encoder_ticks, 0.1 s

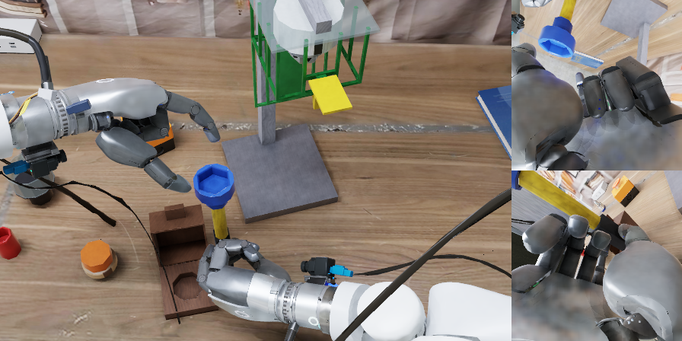R joints 2 -55 -105 -122 -138 -3 7, 432 83 129, 92 35 -18, 34 -94 -6, 18, tips -44 -146 236, -46 -177 238, -11 -127 172, 11 -127 167, 23 -134 139. L joints 52 48 -5 -123 -1 -5 -51, 439 114 317, -15 -49 -86, 95 -32 1, 67, tips -82 127 220, -82 209 221, -32 148 127, -13 150 125, 2 166 111. Camera -5 -6 892, 60 6 -80, 7 -100 -2
2065,1420,859,655,473,2008,2132,18,-44,-146,236,-46,-177,238,-11,-127,172,11,-127,167,23,-134,139,2644,2595,1996,647,2040,1996,1472,67,-82,127,220,-82,209,221,-32,148,127,-13,150,125,2,166,111

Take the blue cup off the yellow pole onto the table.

2065,1420,858,655,473,2008,2132,0,-45,-146,237,-46,-176,238,-11,-127,172,11,-127,167,23,-134,139,2648,2594,2000,644,2047,1994,1476,70,-82,127,220,-82,208,221,-32,148,128,-13,150,125,2,166,111
